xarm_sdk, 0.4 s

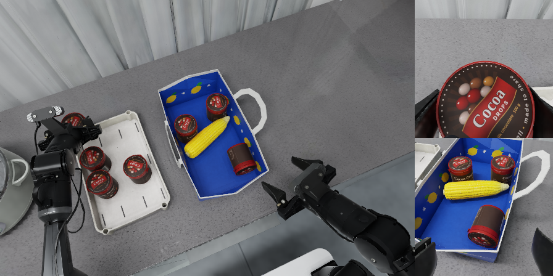R 269 -221 201, 82 22 -53, 27 -96 1, 79. L 608 186 134, 77 -7 -64, -9 -100 1, 64. Camera 162 -7 793, 39 -15 -91, -39 -92 -1
right.set_servo_cartesian([269.0, -220.8, 200.9, 178.9, -57.9, 16.5])
right.set_gripper_position(678)
left.set_servo_cartesian([608.3, 186.0, 133.8, 179.0, -50.2, -4.1])
left.set_gripper_position(549)

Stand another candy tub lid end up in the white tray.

right.set_servo_cartesian([267.3, -221.6, 204.1, 178.5, -58.7, 16.8])
right.set_gripper_position(684)
left.set_servo_cartesian([605.6, 186.6, 59.1, 179.8, -43.7, -4.7])
left.set_gripper_position(455)
